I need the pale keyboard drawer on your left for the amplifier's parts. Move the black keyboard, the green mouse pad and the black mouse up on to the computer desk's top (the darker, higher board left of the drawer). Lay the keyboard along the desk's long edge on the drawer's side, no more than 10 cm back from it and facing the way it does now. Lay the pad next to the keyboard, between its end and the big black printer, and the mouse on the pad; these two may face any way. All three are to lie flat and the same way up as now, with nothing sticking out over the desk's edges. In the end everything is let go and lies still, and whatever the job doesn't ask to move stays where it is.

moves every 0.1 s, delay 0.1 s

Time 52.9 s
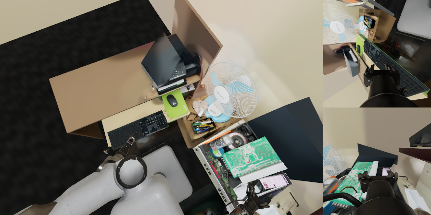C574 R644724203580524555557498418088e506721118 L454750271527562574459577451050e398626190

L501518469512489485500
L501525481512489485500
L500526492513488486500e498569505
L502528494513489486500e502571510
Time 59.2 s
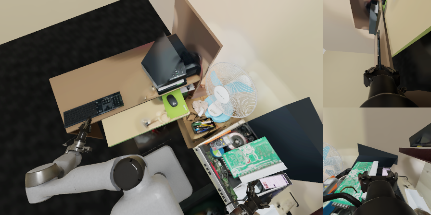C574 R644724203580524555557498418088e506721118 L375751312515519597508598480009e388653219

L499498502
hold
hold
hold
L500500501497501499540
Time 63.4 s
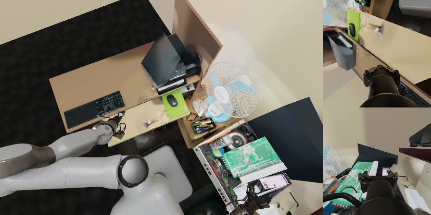C574 R644724203580524555557498418088e506721118 L442747319512580558437552442000e391614243

L573502522490513515500e507537571
L576499526492513513500
L573502527492512513500
L571505529492512513500e546541586
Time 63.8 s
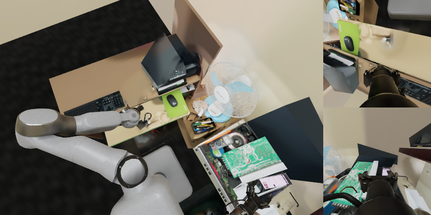C574 R644724203580524555557498418088e506721118 L468750326500590543419525447000e400626275

L566507535493511512500e553539574
L564508539495509510500
L551509535496506509500
L541508530496505507500
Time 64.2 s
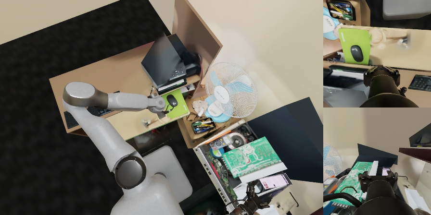C574 R644724203580524555557498418088e506721118 L492754338490593534410506457000e420636302

L526506521497503505500
L517502516499502503500
L508501507
L504500503
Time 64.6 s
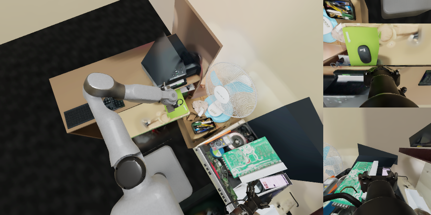C574 R644724203580524555557498418088e506721118 L499756344486594532408499460000e432638310

hold
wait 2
L501501501
L500503502
L499505503
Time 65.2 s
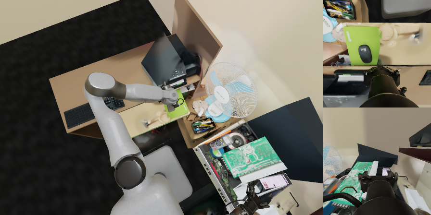C574 R644724203580524555557498418088e506721118 L499756345486594532408500460000e433638311

L498504501
L498505501
L498505501
L497506502
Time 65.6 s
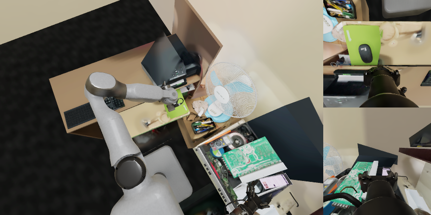C574 R644724203580524555557498418088e506721118 L499757346486594532408500460000e434638311

L497505501
L498505501
L498506500
L498507501
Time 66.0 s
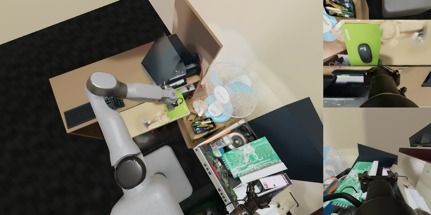C574 R644724203580524555557498418088e506721118 L499759347486594532408500460000e434638312

L498505500
L498504500
L498506500
L498507500
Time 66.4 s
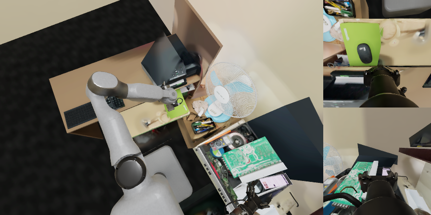C574 R644724203580524555557498418088e506721118 L499761347486594532408500460000e435638312

L498505500
L498505500
L498506500
L498507500
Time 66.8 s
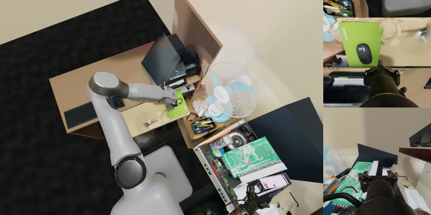C574 R644724203580524555557498418088e506721118 L499763347486594532408500460000e436638312

L498505500
L498504500
L499505499
L499505499
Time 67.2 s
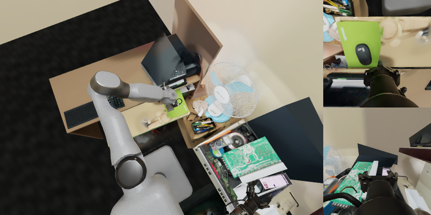C574 R644724203580524555557498418088e506721118 L499764347486594532408500460000e437639313

L498505499
L498505500
L498506500
L499506500
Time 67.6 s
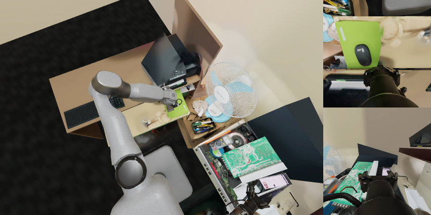C574 R644724203580524555557498418088e506721118 L499765347486594532408500460000e438639313

L500500500
L500500500
hold
hold
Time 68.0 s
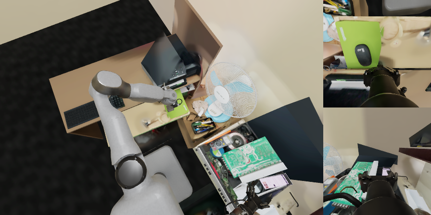C574 R644724203580524555557498418088e506721118 L498765347486594532408500460000e438639313

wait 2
L501502501
L503503501
L505503501
L506502499
L510502498
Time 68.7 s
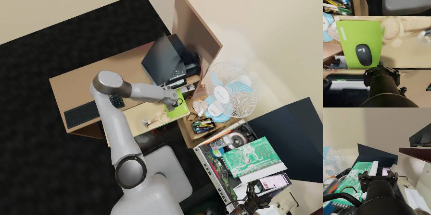C574 R644724203580524555557498418088e506721118 L500765348486594532408500460000e439639314

L500500500
L500500500
L498500500
hold
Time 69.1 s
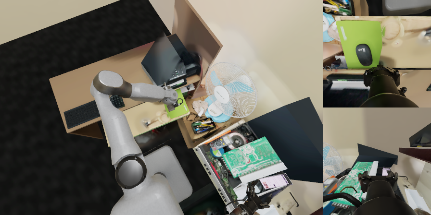C574 R644724203580524555557498418088e506721118 L500765348486594532408500460000e440639314

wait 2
L502501499
L504501498
L506501497
L507501496
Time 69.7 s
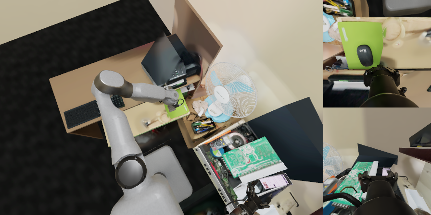C574 R644724203580524555557498418088e506721118 L501765348486594532408500460000e441639314

L510502495
L512502494e516496506
L514502493e517496506
L500500500500500500500
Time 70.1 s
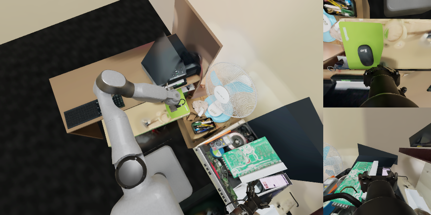C574 R644724203580524555557498418088e506721118 L503765347485593532409500458000e443639315

L500500500500500500500
L493502500
L501501498
hold
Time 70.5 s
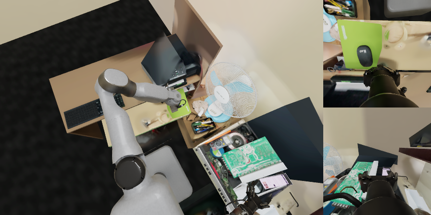C574 R644724203580524555557498418088e506721118 L504765346485594532409500459000e444638316

hold
L502500503500501500500
L505500507499502499500
L508500505
L509500502
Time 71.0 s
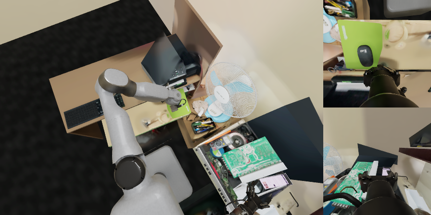C574 R644724203580524555557498418088e506721118 L505765348486594532408500460000e445638316

L511500498
L512500497
L508500498
L506501499
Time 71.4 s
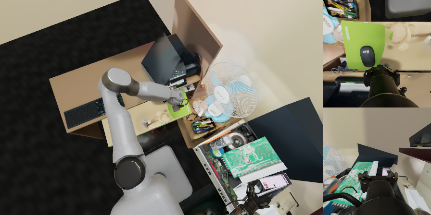C574 R644724203580524555557498418088e506721118 L509765347486594532408500460000e448638317

L506500499
L508500498
L506500498
L505500499
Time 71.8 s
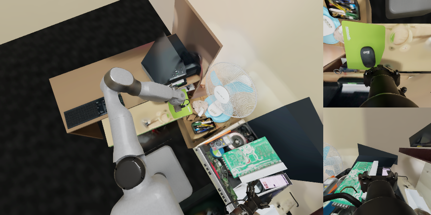C574 R644724203580524555557498418088e506721118 L511765346486594532408500460000e450638318

L505500499
L507500498
L505500498
L503500499
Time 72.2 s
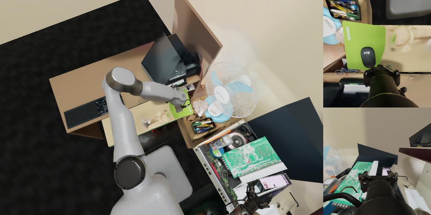C574 R644724203580524555557498418088e506721118 L513765346486594532408500460000e452638318

Le505497501
Le505497501
hold
hold
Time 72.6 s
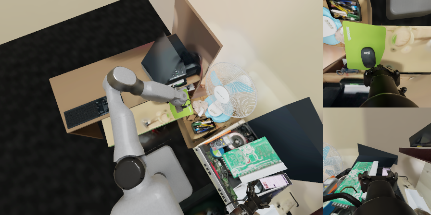C574 R644724203580524555557498418088e506721118 L513765346486594532408500460000e453637318

hold
L504500498
L508501497
L511501495
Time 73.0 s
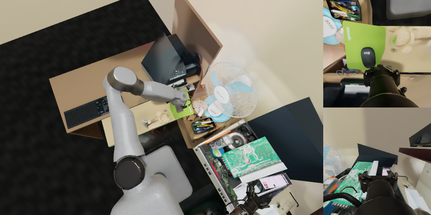C574 R644724203580524555557498418088e506721118 L514765345486594532408500460000e454637318

L509500496
L508500496
L505500497
L505500498
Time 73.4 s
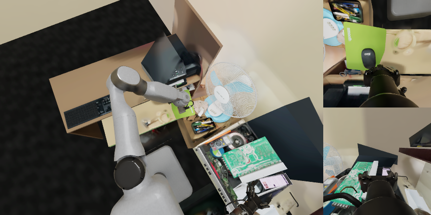C574 R644724203580524555557498418088e506721118 L517765344486594532408500460000e457637319

L505500498
L506500497
L506500497
L503500498
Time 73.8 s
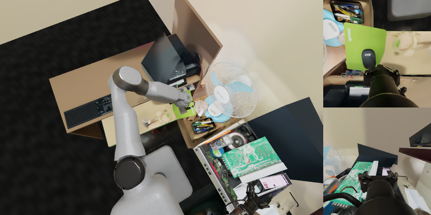C574 R644724203580524555557498418088e506721118 L519765343486594532408500460000e458638319

L501500499
L500500500
hold
L497495503
L494490507
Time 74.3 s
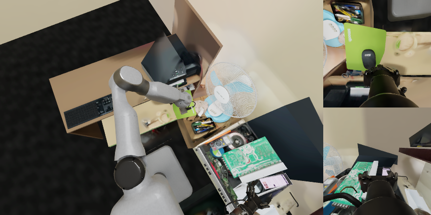C574 R644724203580524555557498418088e506721118 L519765343486594531408500460000e458637319

L496487519
L499488528
L510492533
L520496533
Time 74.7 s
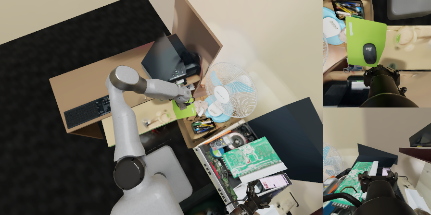C574 R644724203580524555557498418088e506721118 L518761352486594531408500460000e458637319

L530499526
L531502522
L524502515
L515501511
